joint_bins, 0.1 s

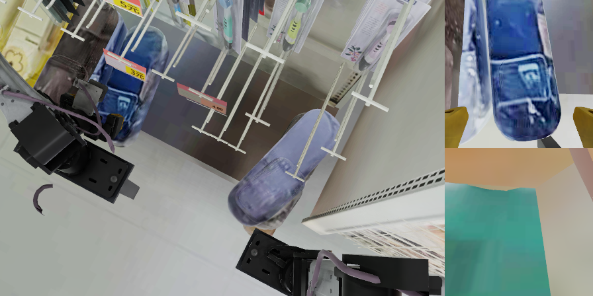R joints -65 91 94 -59 -47 -47, 267 -514 797, 83 -2 -56, -4 -100 -2, 94. L joints 70 189 41 70 35 63, 137 335 191, 59 -4 -81, 3 -100 7, 93. Camera -11 -84 1477, 16 8 -98, 46 -89 0

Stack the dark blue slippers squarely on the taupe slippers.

128 128 128 128 128 128 255 122 133 134 129 125 123 255
